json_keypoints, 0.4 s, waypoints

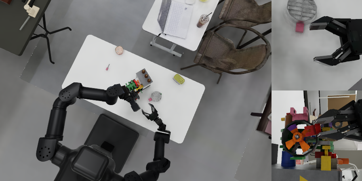R 449 -152 108, 41 91 -2, 91 -41 0, 68. L 471 -55 188, 5 -39 -92, -85 47 -24, 22. Camera 423 -72 1383, 9 4 -100, 45 -89 0
{"right": {"points": [400.1, -261.6, 110.4, 409.0, -134.1, 108.0, 489.3, -170.0, 108.2]}, "left": {"points": [465.2, -8.5, 298.8, 453.2, -45.1, 183.2, 488.7, -65.0, 193.5]}}

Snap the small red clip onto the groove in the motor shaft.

{"right": {"points": [400.3, -261.7, 110.3, 408.5, -134.0, 108.0, 489.7, -170.1, 108.3]}, "left": {"points": [468.2, -8.5, 289.0, 465.0, -43.9, 173.3, 490.9, -59.5, 181.6]}}
